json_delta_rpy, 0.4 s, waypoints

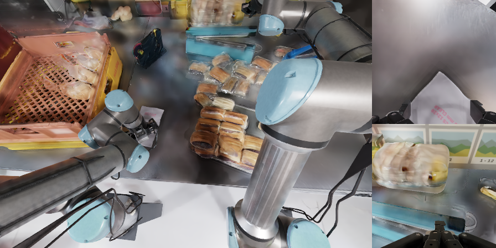R 890 -213 288, 64 4 -77, 6 -100 0, 0. L 339 254 42, 0 0 -100, -56 83 0, 87. Camera 72 -3 757, 43 8 -90, 9 -99 -5

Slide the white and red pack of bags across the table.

{"left": {"position": {"x": 186.6, "y": 45.9, "z": 12.3}, "rotation": {"roll": 0.0, "pitch": 0.0, "yaw": -11.3}}}
